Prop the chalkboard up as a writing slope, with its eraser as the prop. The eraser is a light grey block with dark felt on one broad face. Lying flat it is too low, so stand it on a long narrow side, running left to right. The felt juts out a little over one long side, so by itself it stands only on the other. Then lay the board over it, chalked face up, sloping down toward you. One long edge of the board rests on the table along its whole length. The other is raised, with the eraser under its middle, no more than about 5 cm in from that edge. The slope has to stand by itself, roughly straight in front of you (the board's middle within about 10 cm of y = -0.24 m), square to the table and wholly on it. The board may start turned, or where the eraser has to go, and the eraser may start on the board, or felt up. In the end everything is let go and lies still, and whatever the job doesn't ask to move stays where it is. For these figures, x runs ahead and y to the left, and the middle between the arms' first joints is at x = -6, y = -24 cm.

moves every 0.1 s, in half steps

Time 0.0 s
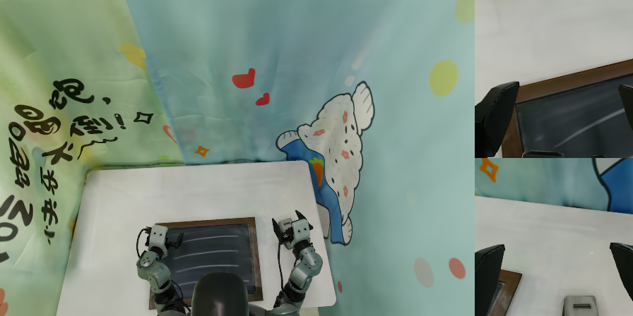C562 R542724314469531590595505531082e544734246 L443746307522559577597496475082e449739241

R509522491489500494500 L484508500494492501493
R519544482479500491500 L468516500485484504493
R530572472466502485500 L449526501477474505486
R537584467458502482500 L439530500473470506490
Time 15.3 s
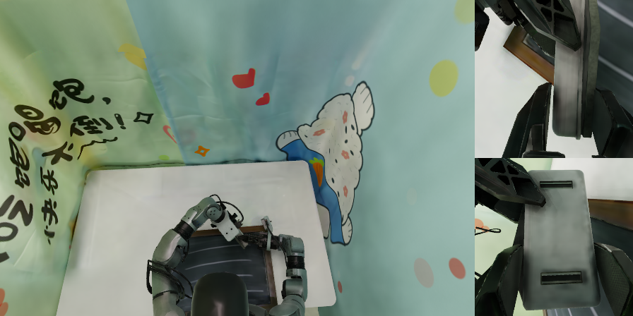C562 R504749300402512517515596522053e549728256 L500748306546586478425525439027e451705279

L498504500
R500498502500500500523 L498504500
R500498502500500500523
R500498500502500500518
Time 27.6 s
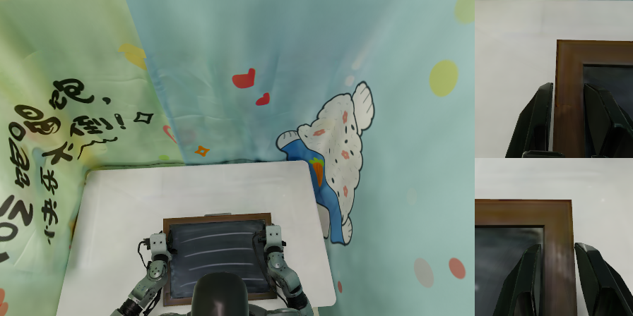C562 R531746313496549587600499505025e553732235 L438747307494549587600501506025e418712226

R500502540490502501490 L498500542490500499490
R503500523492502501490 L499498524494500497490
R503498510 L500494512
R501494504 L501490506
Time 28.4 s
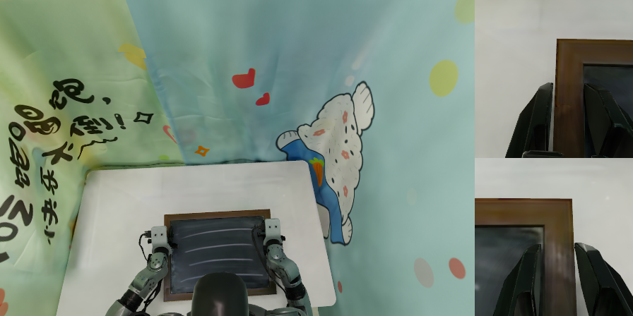C562 R531748316496554584600499505025e552732241 L438748310495554584600501506025e418713231

R501488506 L501486508506500499490
R501492504 L499488504
R500494502 L499492504
L500496502
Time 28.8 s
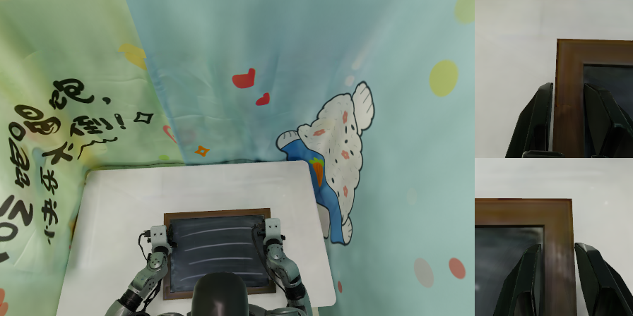C562 R531747316497552585600500504025e552732241 L437747311495552585600501506025e418713231

hold
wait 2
R500510500 L500508500
R500516502 L502516502498500500490
R500522502498500502490 L500520502
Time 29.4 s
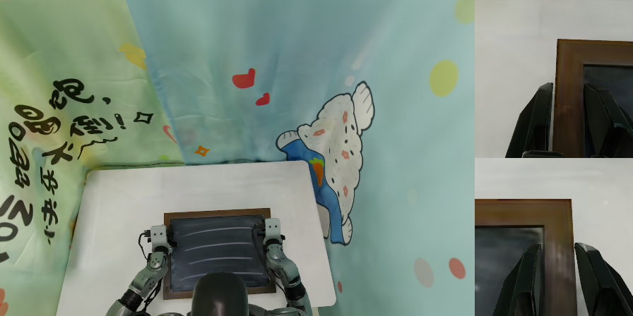C562 R531748317497552585600500503025e552732241 L438748311495552586600500506025e418713231

R500522502 L500522500
R498518500 L500518500
R498514500498498500490 L500514500
R498508498 L498510498
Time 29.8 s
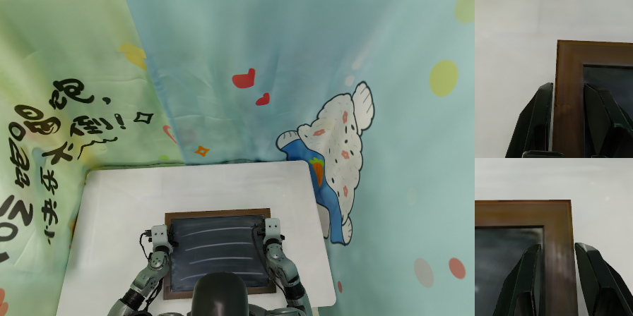C562 R531750317498553585600500503025e552732241 L438749312495551586600499506025e419715232

R498508498 L498510498
R498506498496498499518 L499510496496500501518
R498508498496498499518 L499510496496500501518
R497508495496496499514 L499510496496500501514
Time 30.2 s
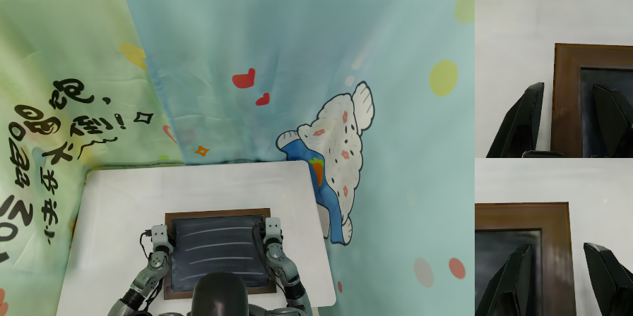C562 R532749318498552585600500502040e552732241 L438749312496551586600498505040e419715232

R497510494 L497510495494498503500
R497508494 L497510495494498503500
R497508495 L497508495
R499506496 L497506495
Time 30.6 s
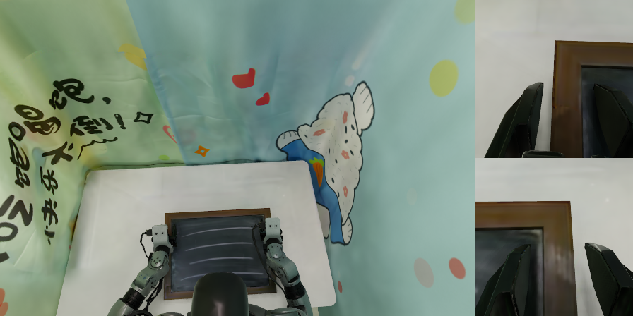C562 R531749317497552585600500503041e552732241 L438750312496552585600499505041e419714232

R503482492498500498507 L495482493498500500507
R503460490498500500507 L493458489498500500507
R520424503500500502526 L480422501502500500525
R537394523506502503523 L467398518504500499522
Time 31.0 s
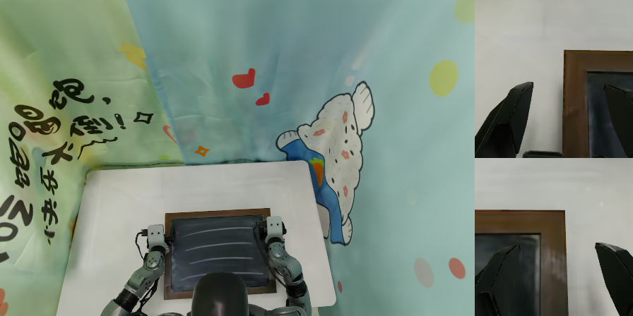C562 R533742317497554584600499504063e551731245 L435742310495554584600502505063e417708231

R532428517504502503511 L473426518505500497511
R518470504 L492460513505500495500e498490502
R508494499 L497486506
R503490505 L497490504
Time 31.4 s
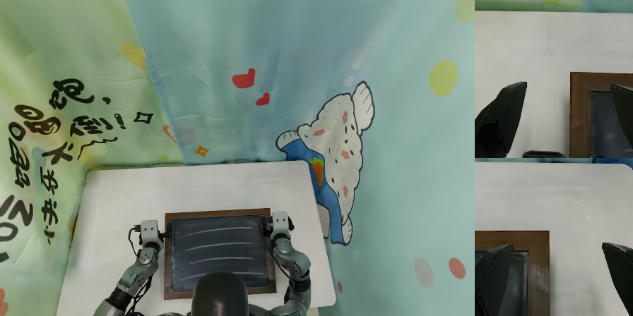C562 R536737318497555584600499504069e551730250 L433736312496554584600500505069e415704232

R501490504 L495490505
R501490504 L497492504
R499490504 L497494504
R499492504 L498496502
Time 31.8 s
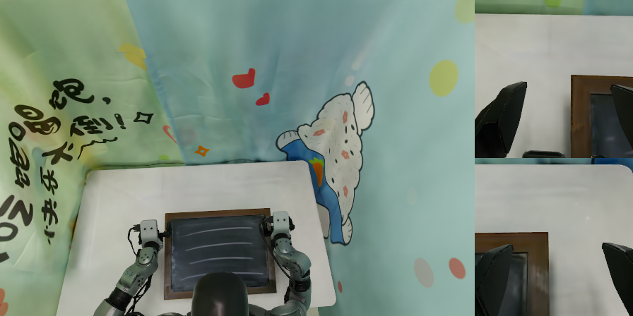C562 R536736318497554584600499504069e551730250 L433736312496553585600500505069e415704232

R499494504
R498496502
hold
hold
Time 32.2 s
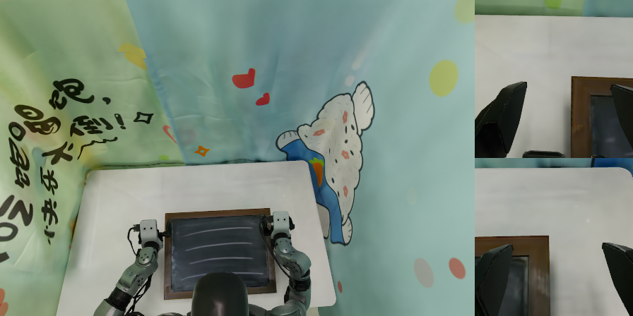C562 R536735319497553585600500503069e551730251 L433735312496552585600500505069e415704232

hold
hold
hold
hold
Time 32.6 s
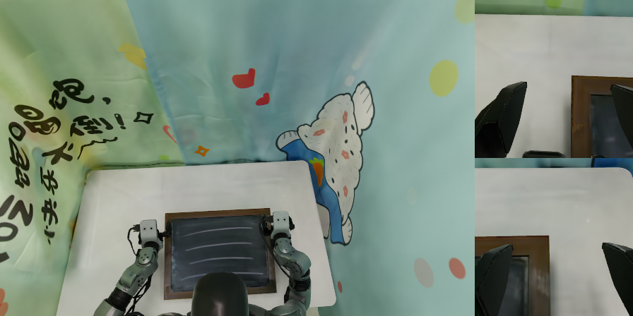C562 R536735319497553585600500503069e551730251 L433735312495553585600500505069e415704232

hold
hold
hold
hold
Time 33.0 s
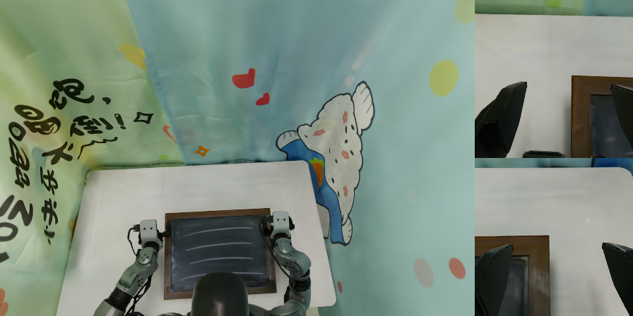C562 R536735319497553585600500503069e551730251 L433735312495553585600500505069e415704232

hold
hold
hold
hold
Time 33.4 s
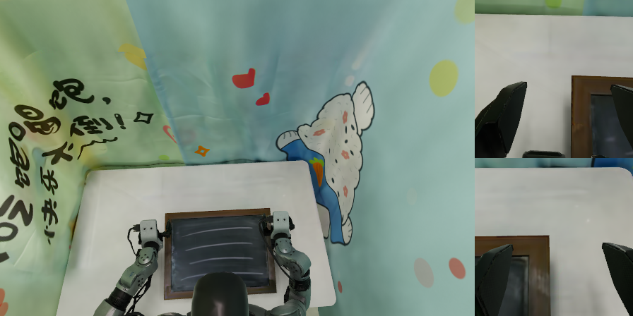C562 R536735319497553585600500503069e551730251 L433735312496553585600500505069e415704232

done
